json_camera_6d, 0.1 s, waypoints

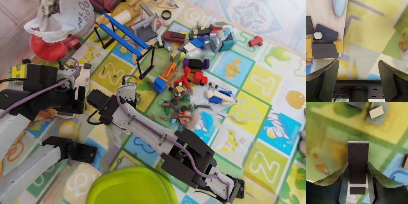R -113 56 678, 9 -9 99, 98 18 -7, 30. L -312 14 614, 8 -9 99, 98 18 -6, 71. Camera 697, 0 -27 -96
{"right": {"position": [-0.113, 0.056, 0.678], "rotation": [0.174, -0.980, -0.100, 0.981, 0.181, -0.069], "gripper": 0.030}, "left": {"position": [-0.312, 0.014, 0.614], "rotation": [0.171, -0.980, -0.099, 0.982, 0.177, -0.060], "gripper": 0.071}}

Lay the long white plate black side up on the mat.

{"right": {"position": [-0.112, 0.061, 0.694], "rotation": [0.175, -0.979, -0.102, 0.981, 0.182, -0.064], "gripper": 0.020}, "left": {"position": [-0.312, 0.014, 0.613], "rotation": [0.162, -0.982, -0.098, 0.983, 0.169, -0.072], "gripper": 0.072}}
